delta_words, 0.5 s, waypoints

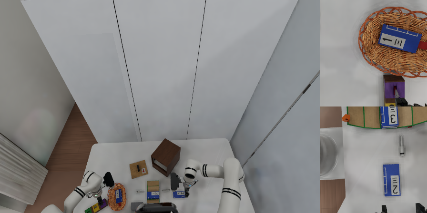R 131 1159 339, 0 100 0, -3 0 100, 54. L -427 1185 285, -14 99 -9, 53 0 -85, 2. Camera 1271, -2 72 69, 100 3 0

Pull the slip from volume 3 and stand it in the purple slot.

R right 0 tipaway 0 open 1 L down 13 tipaway 0 close 2
